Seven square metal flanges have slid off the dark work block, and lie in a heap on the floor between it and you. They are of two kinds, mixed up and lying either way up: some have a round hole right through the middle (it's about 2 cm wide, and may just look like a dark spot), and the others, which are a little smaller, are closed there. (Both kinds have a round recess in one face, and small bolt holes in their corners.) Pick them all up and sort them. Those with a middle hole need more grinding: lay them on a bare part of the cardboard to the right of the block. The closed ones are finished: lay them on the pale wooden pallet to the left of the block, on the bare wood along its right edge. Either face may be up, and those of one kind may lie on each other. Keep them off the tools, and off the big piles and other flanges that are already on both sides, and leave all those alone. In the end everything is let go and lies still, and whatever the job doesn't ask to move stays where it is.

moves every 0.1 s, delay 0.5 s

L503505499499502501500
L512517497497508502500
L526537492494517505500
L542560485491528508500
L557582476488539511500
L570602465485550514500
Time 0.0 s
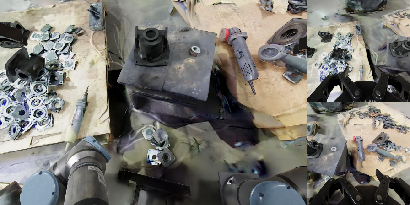C566 R602585324501589546600500497088 L402582332501588548600500498088

L557584469488541511500
L562594458487548513500
L564603446486553514500
L551583454489543511500
L553593442487550512500
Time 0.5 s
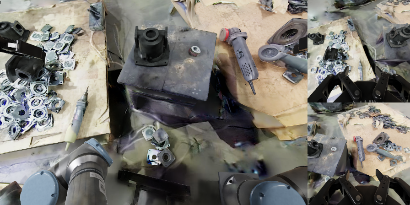C566 R602585324501589546600500497088 L411595329505591542597505477088

L551598432487554513500
L540578443489544510500
L538583434489547511500
L532582431489548510500
L528581428489548510500
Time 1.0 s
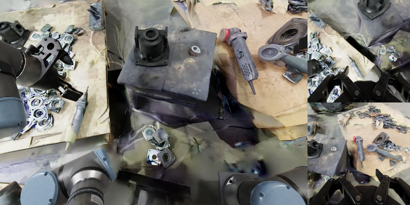C566 R602585324501589546600500497088 L429623316509596525573511433088

L521572432490544509500
L514556446492535507500
L508537463494523505500
L504522478497514503500
L502511489498507502500
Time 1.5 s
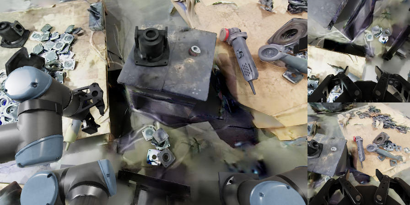C566 R602585324501589546600500497088 L443651295505600508526506404088

L501505495499503501500
L500502497
L500502498
hold
hold
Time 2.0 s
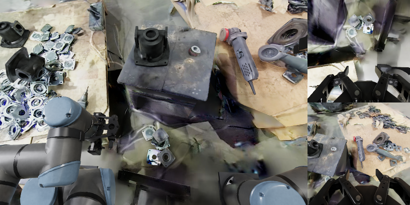C566 R602585324501589546600500497088 L446664282500600500497500400088

hold
R495504499499498500500
R482515497497492498500
R462531491494482497500
R440550483491470494500
R421569472488459492500
R407586458486449490500
R426571463489458491500
R424579451487452490500
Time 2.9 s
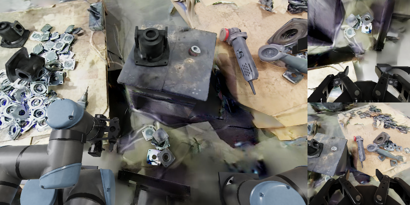C566 R600586324501589545600499500088 L446665281500600500496500400088

R426586439487447488500
R442570448489457491500
R444578437488451489500
R451582429488448488500
R457588420488444487500
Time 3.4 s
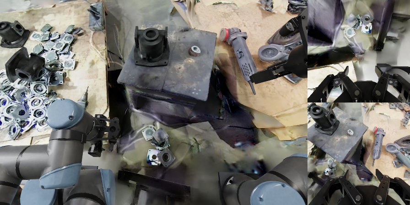C566 R578606317492594533592494539088 L446665281500600500496500400088

R466589418488443486500
R477582423489446487500
R487569435491454488500
R494551452493465491500
R498533469496478494500
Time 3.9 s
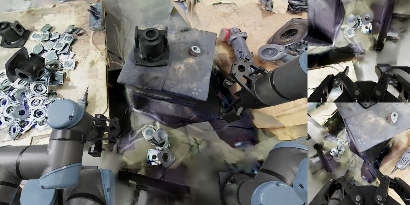C566 R559629300490598516561493579088 L446665281500600500496500400088

R500519482498487497500
R500510491499493498500
R500505496499497499500
R500502498
hold
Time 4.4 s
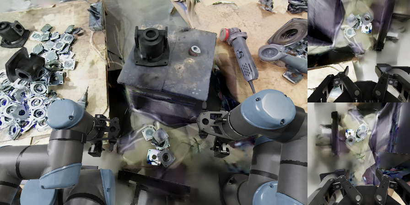C566 R551653278499600501510499599088 L446665281500600500496500400088

hold
hold
hold
L501499502500501500500
L505498505500504500500
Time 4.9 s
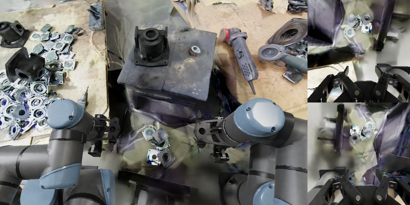C566 R551655275500600500505500600088 L446665281500600500496500400088

L510497510499508500500
L518497517499513499500
L526498523498517499500
L536501529498522499500
L546507534497526499500
L557514536497529499500
L567523535496531499500
L577533532496533499500
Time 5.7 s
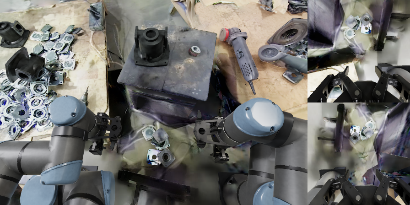C566 R551655275500600500505500600088 L449665284500600499489499401088

L584543526496533500500
L588552518496533500500
L589560509496532500500
L586564500496530500500
L579565492497528500500
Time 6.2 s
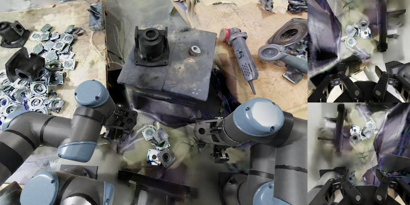C566 R551655275500600500505500600088 L464668294500600496462496408088

L569561487497524500500
L556553485498520500500
L541540486498515500500
L527527490499510500500
L515516493499506500500
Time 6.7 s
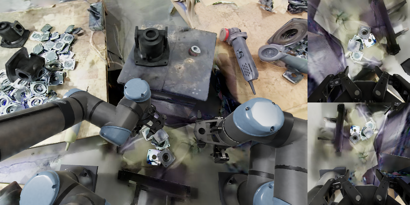C566 R551655275500600500505500600088 L488682298498600492436493424087

L508508496
L504504498
L502501499
hold
hold
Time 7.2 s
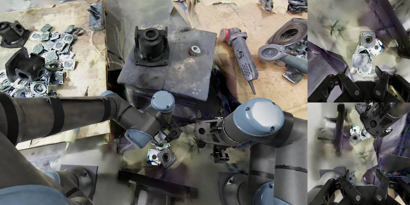C566 R551655275500600500505500600088 L503696294497599490422491437087

hold
L500506499
L500512498
L500518498
L500521497
L500522497
L500521497
L499517497
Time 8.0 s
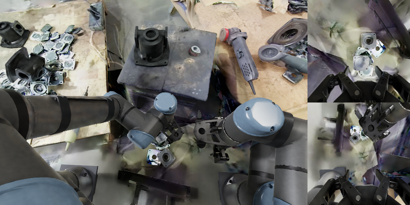C566 R551655275500600500505500600088 L505698293496599490421491439087

L499515497
L499514497
L499513498
L499512498
L499509498
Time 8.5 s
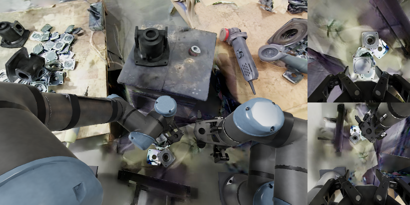C566 R551655275500600500505500600088 L505704293496599490421491439087

L499507498
L499505498500500501460
L499503499500500501460
L499502499500500501460
hold
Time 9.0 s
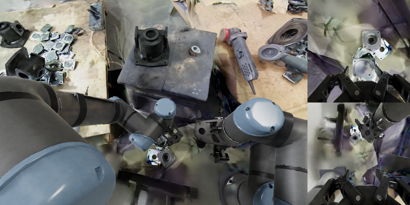C566 R551655275500600500505500600088 L505708293496599490421491439087

L499501500500499500472
L499501500500499500476
L499495500500499500476
L499488500500500500476
L499483500
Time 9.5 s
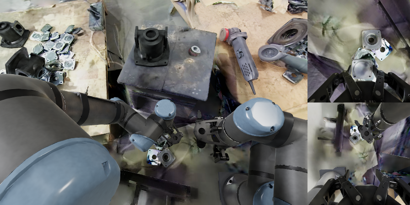C566 R551655275500600500505500600088 L505709292496599490421491439070

L500478500
L500482501
L500486501
L500491501
L500495501
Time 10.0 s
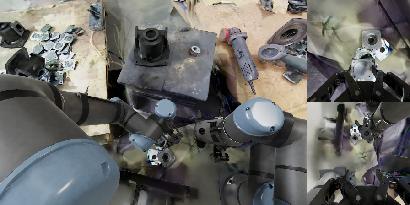C566 R551655275500600500505500600088 L505708292496599490421490439068

L500497501
L500498501
hold
hold
hold
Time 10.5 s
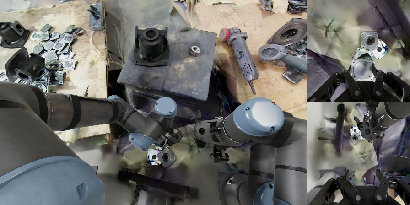C566 R551655275500600500505500600088 L505704292496599490421490439068

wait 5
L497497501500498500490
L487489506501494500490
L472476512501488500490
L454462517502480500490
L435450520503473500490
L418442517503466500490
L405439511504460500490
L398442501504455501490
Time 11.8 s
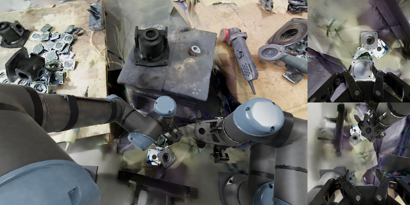C566 R551655275500600500505500600088 L504702293496599490422491438068

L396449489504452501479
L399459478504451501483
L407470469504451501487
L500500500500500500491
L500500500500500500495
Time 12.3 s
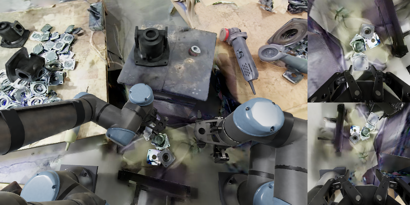C566 R551655275500600500505500600088 L484687299499600492443493418064

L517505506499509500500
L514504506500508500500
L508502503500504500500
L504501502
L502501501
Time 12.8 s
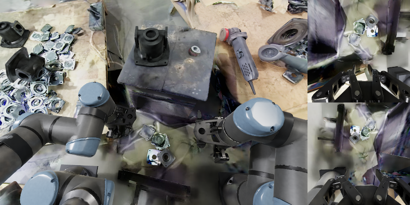C566 R551655275500600500505500600088 L458675295501600496481496402044

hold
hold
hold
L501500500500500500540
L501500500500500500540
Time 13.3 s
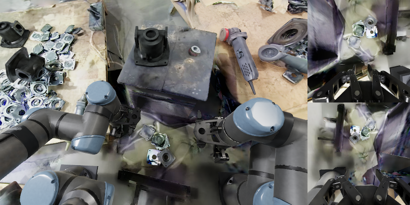C566 R551655275500600500505500600088 L462676297500600496475496403044

L501500500500500500540
L501500501500500500540
L500500501500500500528
L500500501500500500512
hold
hold
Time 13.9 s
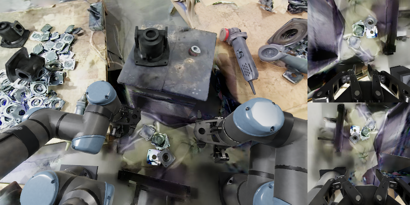C566 R551655275500600500505500600088 L462676297500600496475496403052

hold
hold
hold
hold
hold
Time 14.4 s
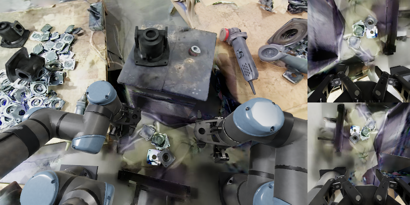C566 R551655275500600500505500600088 L462676297500600496475496403088

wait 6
L503503501500501500500
L512511505500504500500
L525524510501508500500
L539538513502512500500
L551553512503515500500
L559564508504517499500
L561569501504517499500
L556566495503515499500
L545554492502512499500
L530537492501508500500
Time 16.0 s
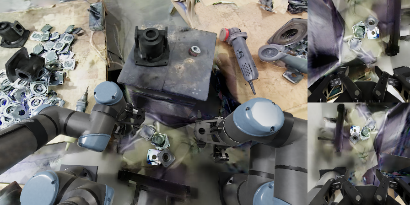C566 R551655275500600500505500600088 L467681299500600496470497405088

L518522494501505500500
L509512496
L505506498
L502503499
hold
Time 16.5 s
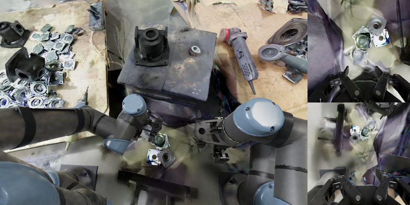C566 R551655275500600500505500600088 L483700300501600500455500411088

hold
hold
hold
L501506499
L501512499
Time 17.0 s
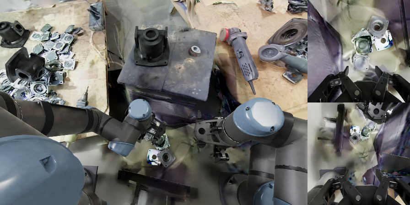C566 R551655275500600500505500600088 L487704298501600500452501412088

L501517499
L501521499499500501500
L500523499
L500522499
L501520500
L501517500
L500514500
L500512500
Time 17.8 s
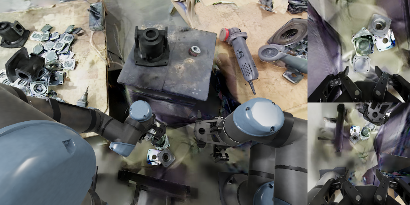C566 R551655275500600500505500600088 L487707298501600500452501412088

L500509500
L500507500
L500504500499500500460
L500503500499500500460
L500501500499500500460
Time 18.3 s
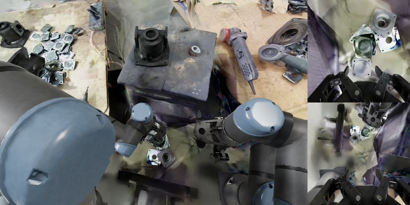C566 R551655275500600500505500600088 L487713298500600500452500412088

hold
L500500500500500500472
L500500500500500500476
L500494500500500500476
L500488500500500500476
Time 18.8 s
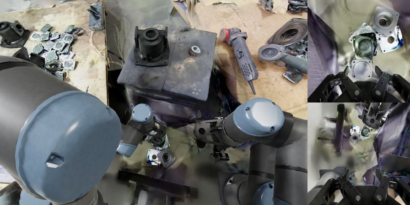C566 R551655275500600500505500600088 L487715298500600499452499412080

L500482500
L500478500
L500476500
L500475500
L500475500
